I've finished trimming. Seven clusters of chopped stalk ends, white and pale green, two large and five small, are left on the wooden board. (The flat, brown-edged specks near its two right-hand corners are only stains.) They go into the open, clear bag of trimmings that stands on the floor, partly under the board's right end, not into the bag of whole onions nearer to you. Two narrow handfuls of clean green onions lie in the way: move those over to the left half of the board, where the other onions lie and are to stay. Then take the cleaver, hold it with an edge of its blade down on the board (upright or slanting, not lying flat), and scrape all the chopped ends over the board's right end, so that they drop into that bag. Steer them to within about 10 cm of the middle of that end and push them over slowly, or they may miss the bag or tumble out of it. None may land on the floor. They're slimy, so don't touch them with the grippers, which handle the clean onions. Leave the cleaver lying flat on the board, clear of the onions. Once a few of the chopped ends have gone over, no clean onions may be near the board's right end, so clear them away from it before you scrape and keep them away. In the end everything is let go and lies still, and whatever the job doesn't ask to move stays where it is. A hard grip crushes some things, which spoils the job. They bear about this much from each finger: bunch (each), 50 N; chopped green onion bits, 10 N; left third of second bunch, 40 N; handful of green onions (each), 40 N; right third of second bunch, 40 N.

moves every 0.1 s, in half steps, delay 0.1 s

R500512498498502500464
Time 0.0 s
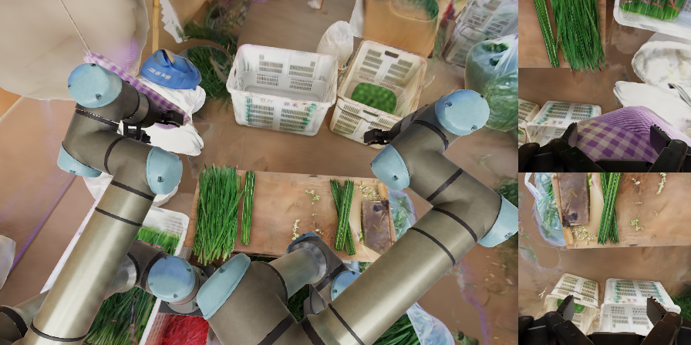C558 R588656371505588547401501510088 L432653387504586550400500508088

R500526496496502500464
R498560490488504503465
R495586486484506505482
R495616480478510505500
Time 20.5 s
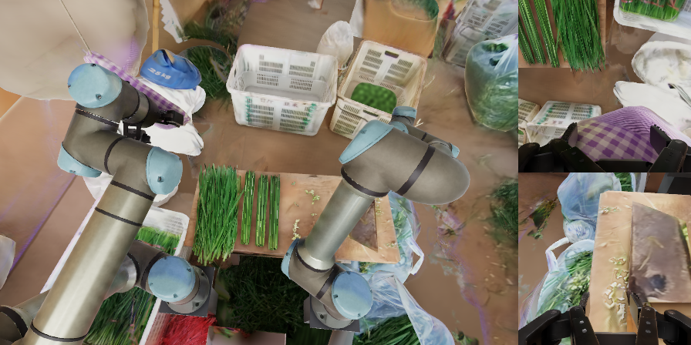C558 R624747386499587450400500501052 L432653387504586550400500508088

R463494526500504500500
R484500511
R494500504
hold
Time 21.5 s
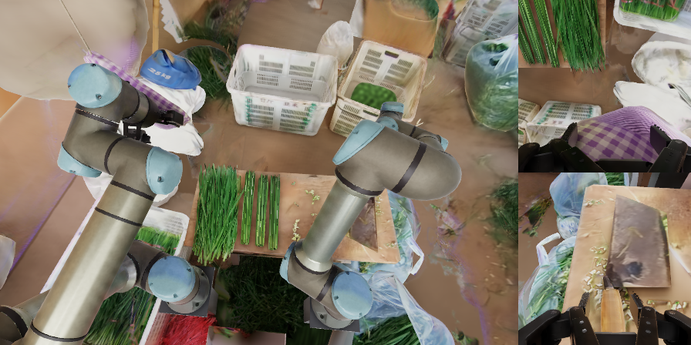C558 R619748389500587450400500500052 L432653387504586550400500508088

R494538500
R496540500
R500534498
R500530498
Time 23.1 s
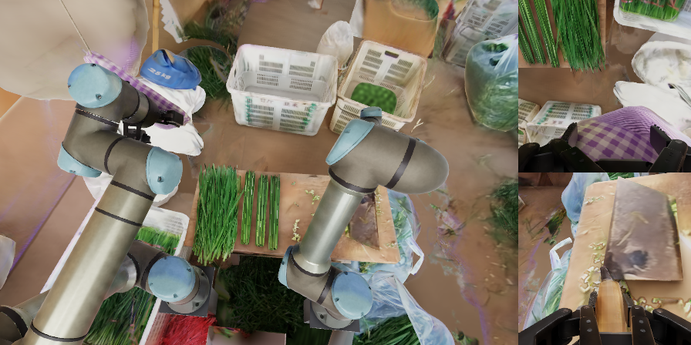C558 R617753389520581445403523499034 L432653387504586550400500508088

R472450505485502429490
R470454507485502429490
R464458510485500429490
R462456510485502431490
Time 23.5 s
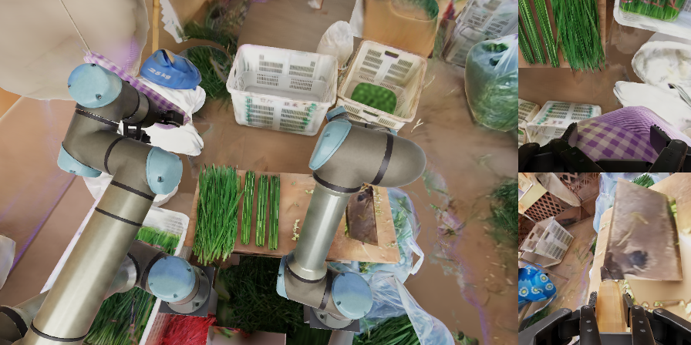C558 R612744390551559438422563495034 L432653387504586550400500508088

R446446509487500433490
R434436505487500435490
R400452495490496454490
R375476484495494472490
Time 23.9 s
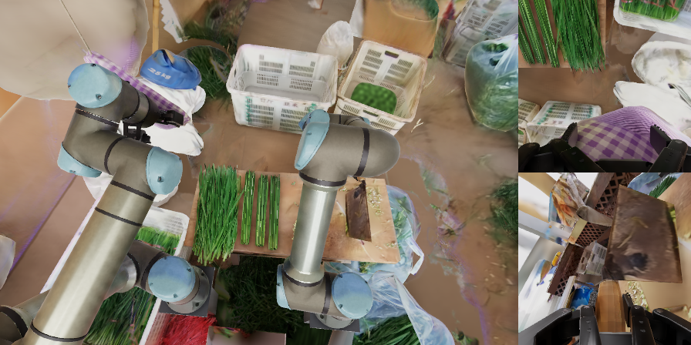C558 R601734391570527434455588488034 L432653387504586550400500508088

R355494473497492488490
R357496473498492490490
R357496475496492490490
R357498475498492490490
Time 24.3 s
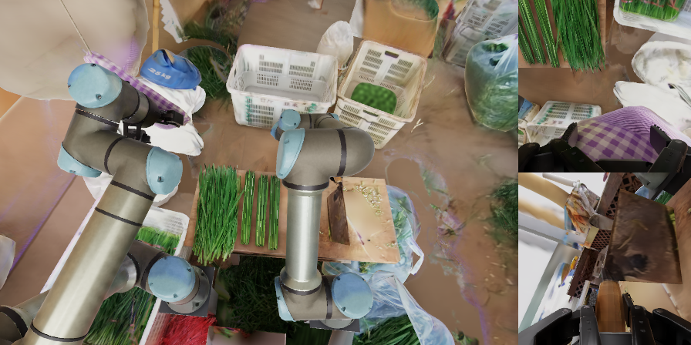C558 R576732386575518436464592484034 L432653387504586550400500508088

R355498475497492488490
R355496473498494490490
R365500476496494490490
R377502478498494492490
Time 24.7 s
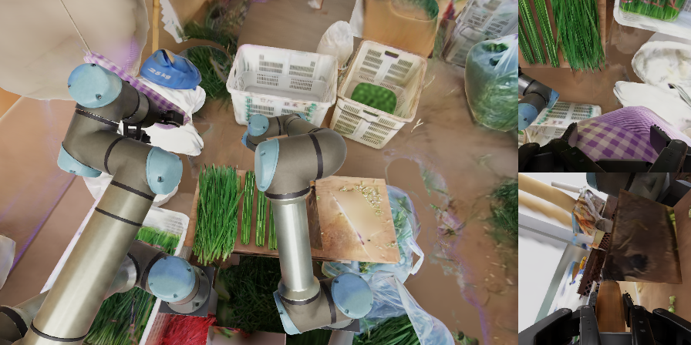C558 R550732382579512439472594481034 L432653387504586550400500508088

R415514488498496494490
R448520496
R482518501
R492508500
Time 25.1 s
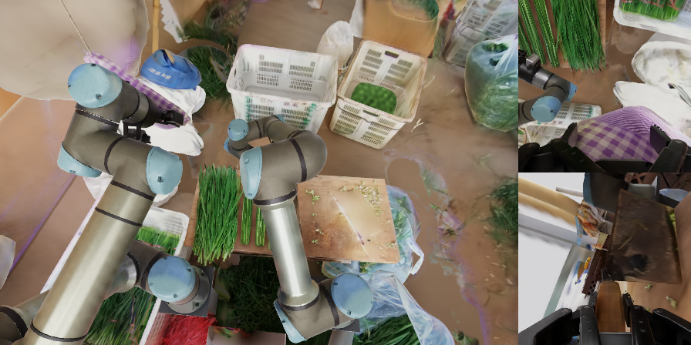C558 R535734380580508441475595479034 L432653387504586550400500508088

hold
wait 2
R502506498496506502490
R506514496494512502490
R512514495494510502490
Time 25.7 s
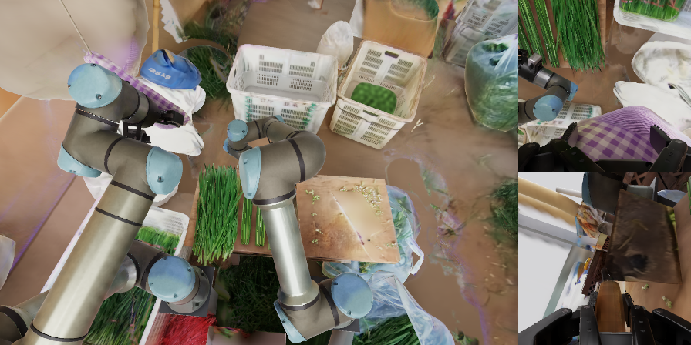C558 R535736379578508438473594479034 L432653387504586550400500508088

R516510497
R522504497
R528500499502498500490
R540498498
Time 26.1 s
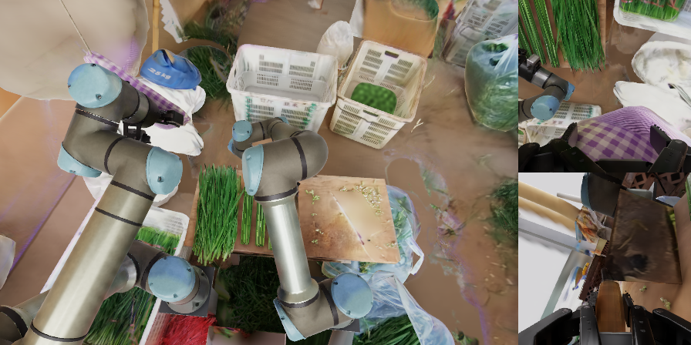C558 R538738379577507437473594478034 L432653387504586550400500508088

R552498500502494500490
R560498499500494500490
R560498499500492498490
R550496502500490492490
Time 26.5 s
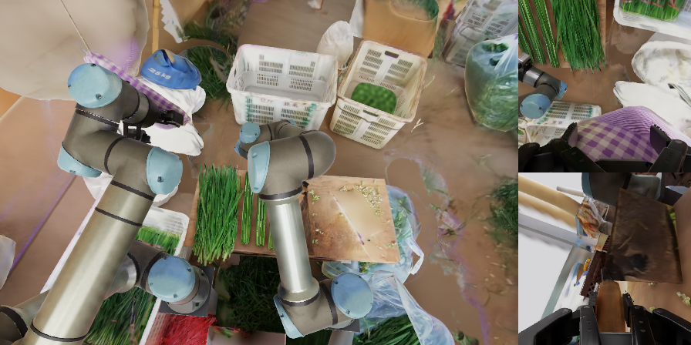C558 R547738378579508439474594477034 L432653387504586550400500508088

R540496502501486488490
R532494504501482486490
R532496502501482486490
R530496505501480484490
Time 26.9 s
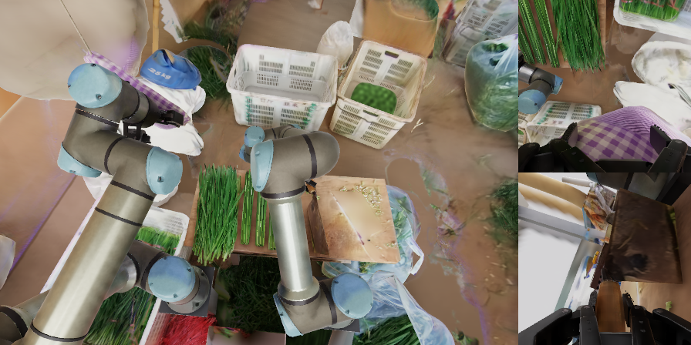C558 R555737379585502447483596476034 L432653387504586550400500508088

R530498503501480484490
R532500504501480488490
R536500506502480492490
R547498510502486496490
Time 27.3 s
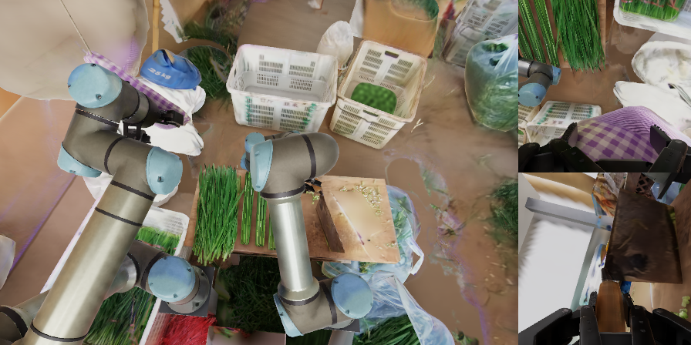C558 R560737380590495458494597476034 L432653387504586550400500508088

R557498513502492500490
R565498515
R567498517
R569498519
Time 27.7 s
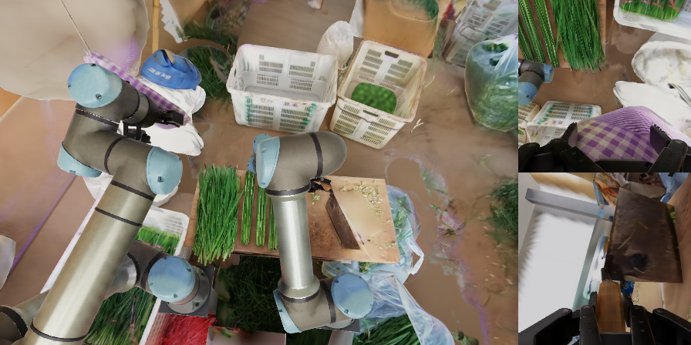C558 R570737382592495462496597476034 L432653387504586550400500508088

R569498517
R569498517
R569498517
R569498517
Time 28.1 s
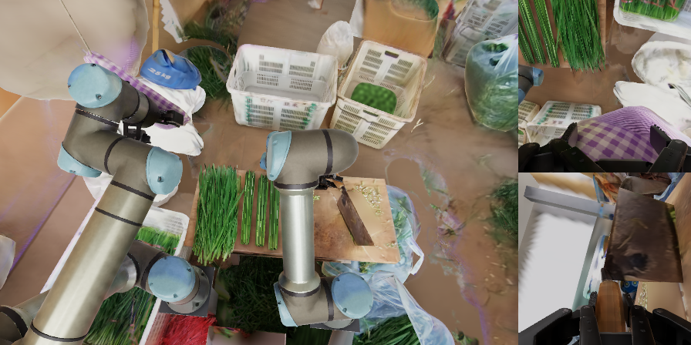C558 R583737385592495462496597476034 L432653387504586550400500508088

R569498517
R573498517500504500490
R577496518500508500490
R573498517500512500490
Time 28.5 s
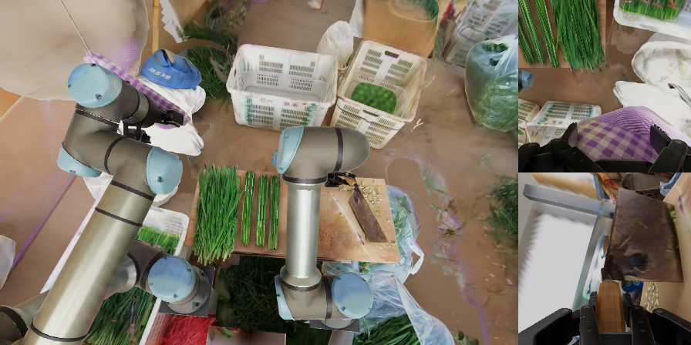C558 R596737388592495461496597476034 L432653387504586550400500508088

R567500513500512500490
R555500509500510500490
R548500508500508500490
R540500506500508500490
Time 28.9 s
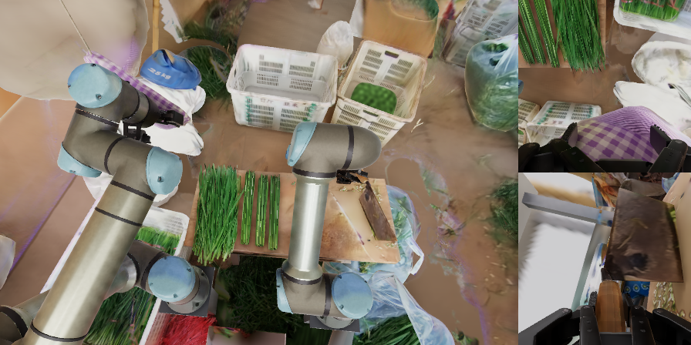C558 R607737390589495455494597477034 L432653387504586550400500508088

R540500506500508500490
R536500506500506500490
R536500504498506500490
R536500504498506500490
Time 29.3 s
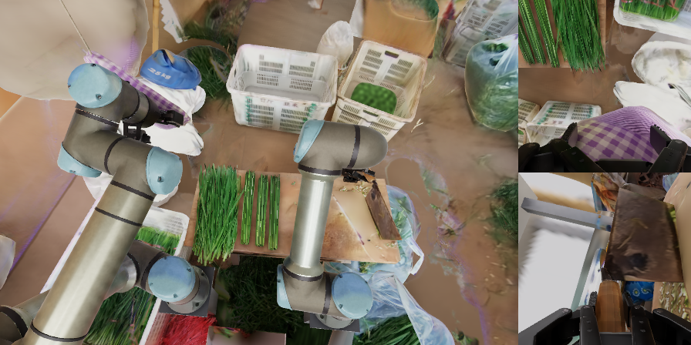C558 R614737391587495451493597477034 L432653387504586550400500508088

R538500502500506500490
R536500504500506500490
R536500502500508500490
R536500504500508500490
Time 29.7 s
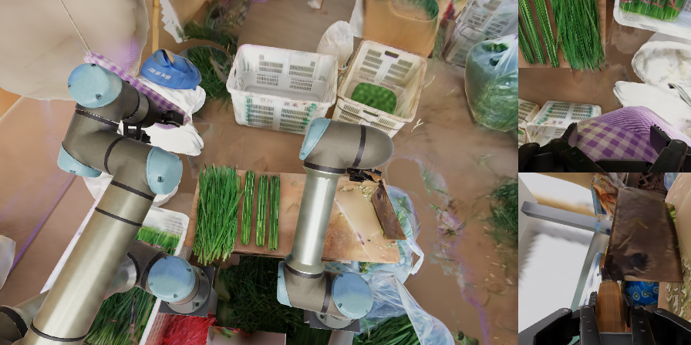C558 R622737392584494447492597477034 L432653387504586550400500508088

R538498500500508500490
R536498500500508500490
R538500500500508500490
R536500500500508500490
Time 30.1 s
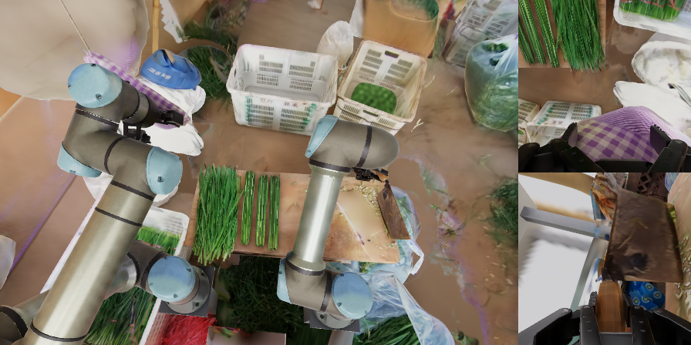C558 R628737392582494443491597477034 L432653387504586550400500508088

R538500500500506500490
R538500500500506500490
R538500500500506500490
R538500498500508500490
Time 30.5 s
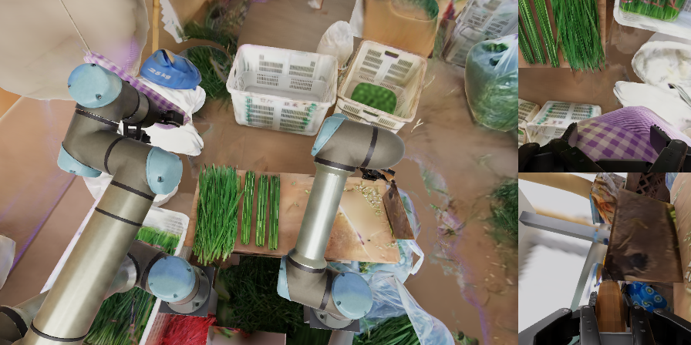C558 R634737392579494439490597478034 L432653387504586550400500508088

R536500498500508500490
R538500498500508500490
R536500498500508500490
R524500497
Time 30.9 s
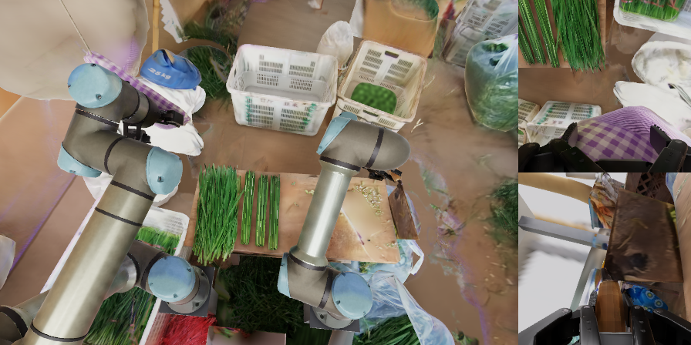C558 R641737392576494436489597478034 L432653387504586550400500508088

R510500498
hold
hold
hold
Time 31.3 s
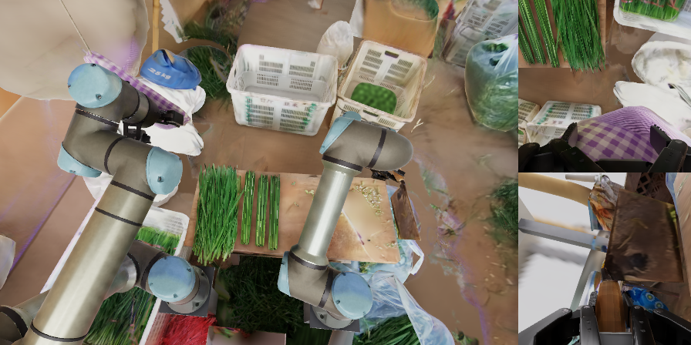C558 R643737391575494434489597479034 L432653387504586550400500508088

hold
hold
R500486500
R500472500
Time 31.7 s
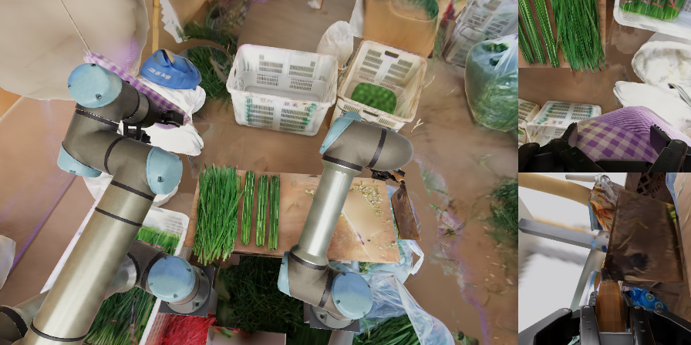C558 R643737391575494434488597479034 L432653387504586550400500508088

R470460509
R443460517
R399474529500500502490
R379490532500500504490
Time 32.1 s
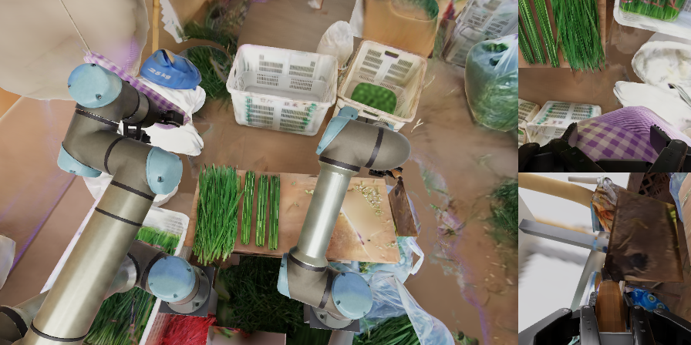C558 R636731393575494434488597478034 L432653387504586550400500508088

R364500536502500506490
R366500536
R366502536502500504490
R364504536
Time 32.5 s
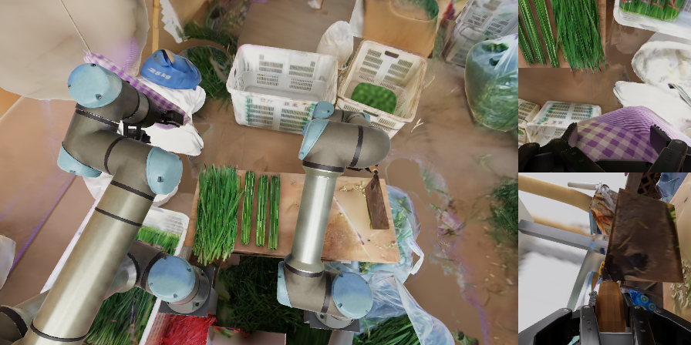C558 R613730399575497434485597479034 L432653387504586550400500508088

R364504536500502504490
R364504536500502504490
R366504536500500506490
R365504534
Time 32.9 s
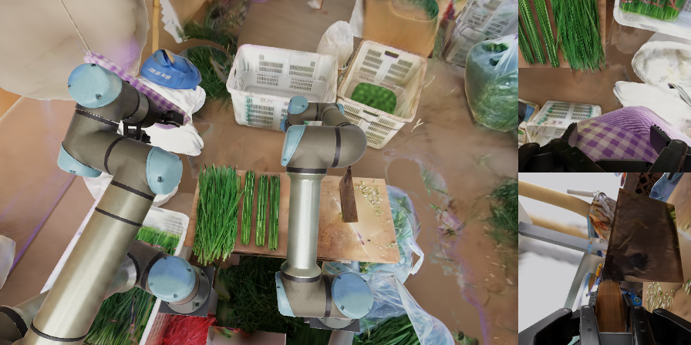C558 R585730406575499433483596480034 L432653387504586550400500508088

R366504536500500504490
R364504536500502504490
R364504536
R363504534500500504490
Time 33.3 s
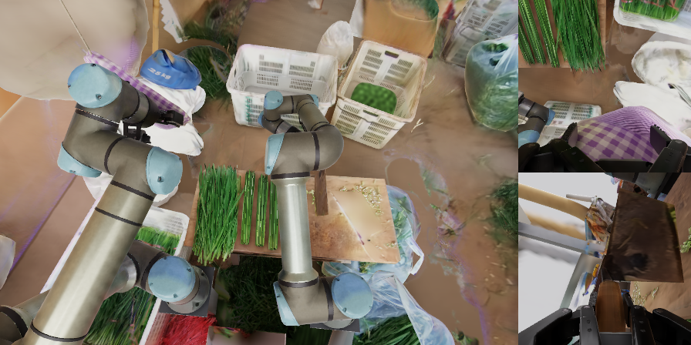C558 R563731412574501433480596480034 L432653387504586550400500508088

R375506532502500504490
R387506527
R429516517
R462526510500500502490
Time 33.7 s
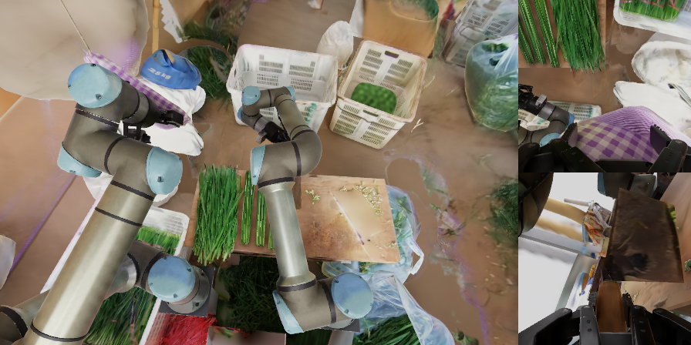C558 R541731418574504433478596481034 L432653387504586550400500508088

R492522502
R494512502
hold
hold
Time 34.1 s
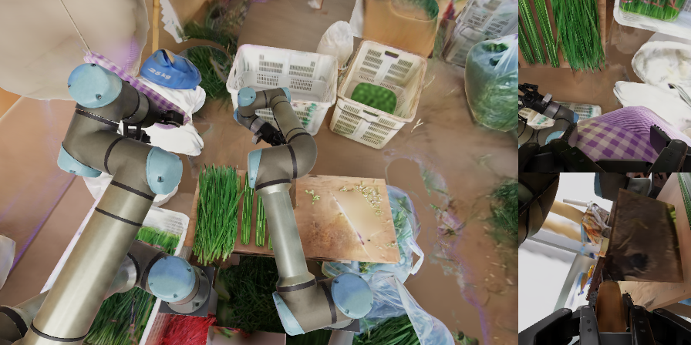C558 R538734419574504433477596481034 L432653387504586550400500508088

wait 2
R500510500
R500516500
R510518500500502500490
R518512497500504500490
R532506494500508500490
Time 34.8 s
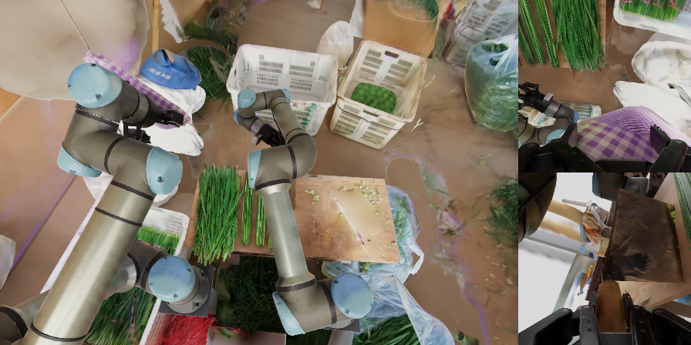C558 R539737418574504432477595481034 L432653387504586550400500508088

R540502494500510500490
R560500489500514500490
R575498484500518500490
R585498478502520500490
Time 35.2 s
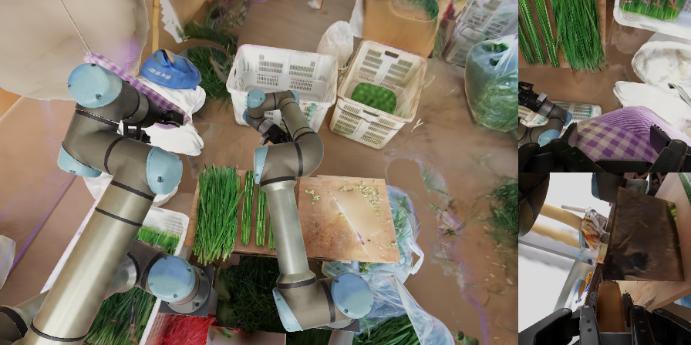C558 R547738417569503427476595482034 L432653387504586550400500508088

R585498476502520500490
R575496478500512496490
R567496483498504492490
R561496485497500488490
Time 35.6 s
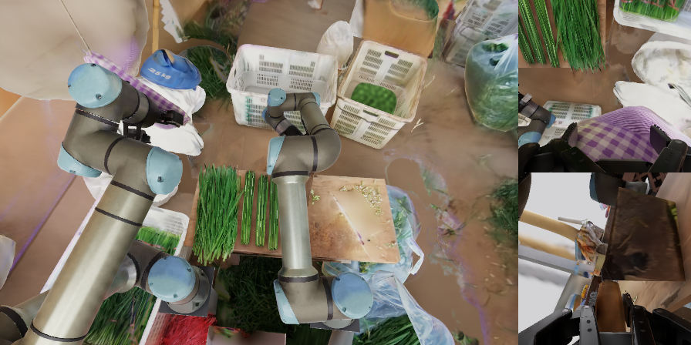C558 R562738413561503421476596484034 L432653387504586550400500508088

R561496483497500488490
R559494483497500488490
R559496483497500488490
R563496483498500490490
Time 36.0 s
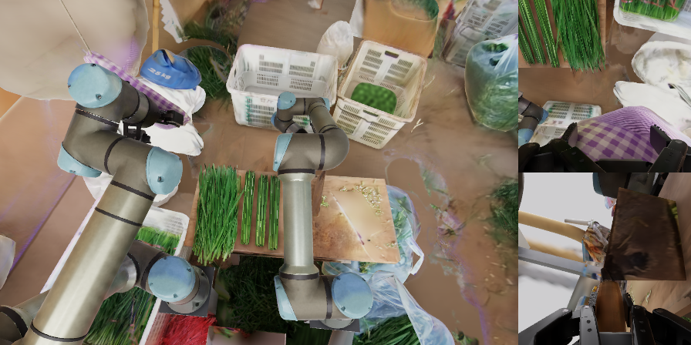C558 R573737410561496421483597482034 L432653387504586550400500508088

R565496483498500492490
R567498483
R567498483
R571498481
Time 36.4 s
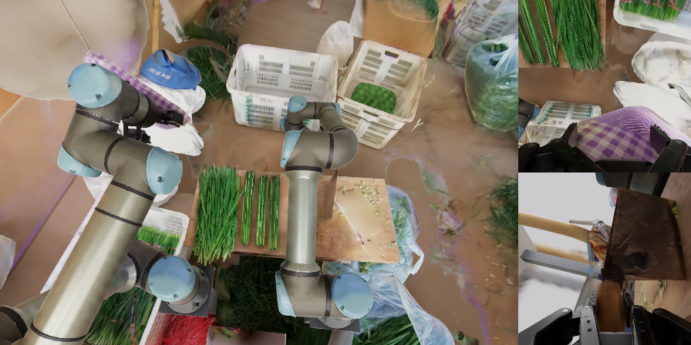C558 R584737406561492421487597481034 L432653387504586550400500508088

R571496481
R571498481
R569498481
R569498481
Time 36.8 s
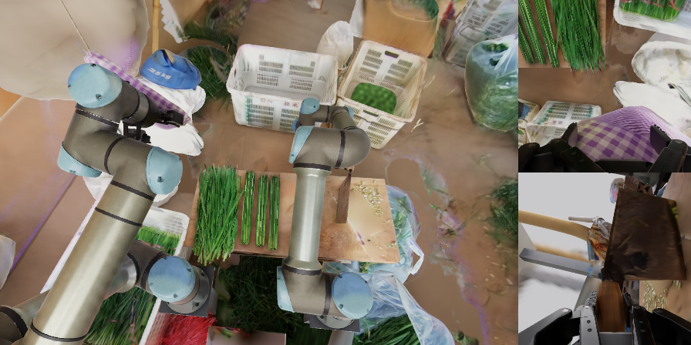C558 R597737403561492421487597481034 L432653387504586550400500508088

R569496481
R569498481
R571498481
R569498481
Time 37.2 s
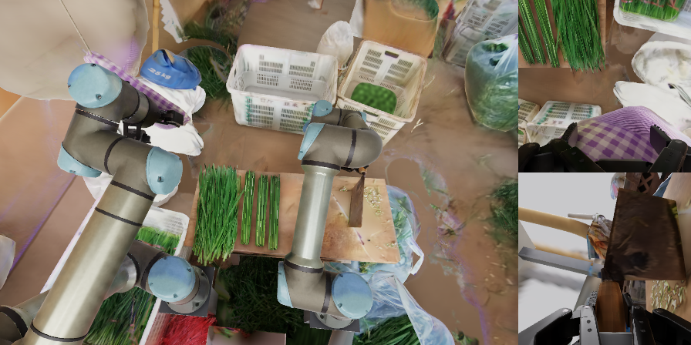C558 R609737399561493421487597481034 L432653387504586550400500508088

R569498481
R561498483
R555498485
R543498488
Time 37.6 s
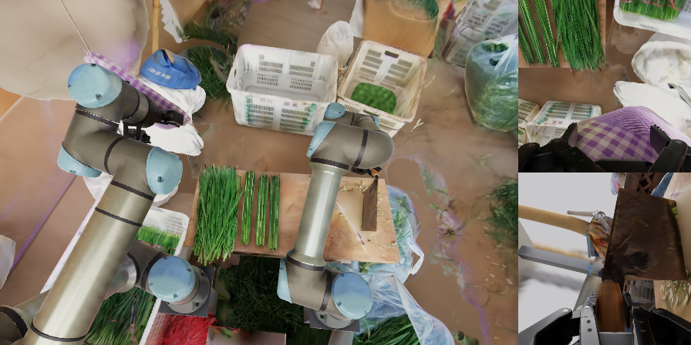C558 R621737396561493421487597481034 L432653387504586550400500508088

R540498490
R532498492502498500490
R528496493502496500490
R522498493502494500490
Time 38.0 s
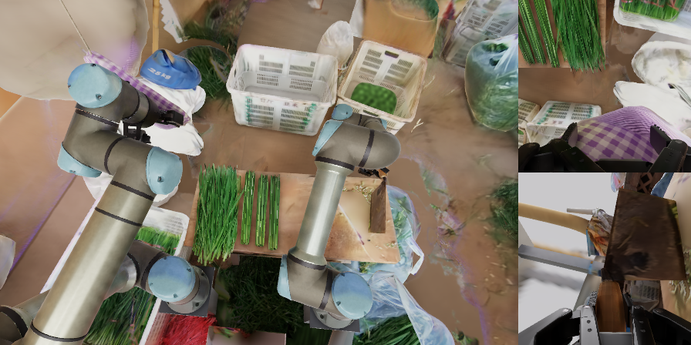C558 R628737394561493421487597481034 L432653387504586550400500508088

R522498495500494498490
R522498495500494498490
R524496495500494500490
R522500495500494500490
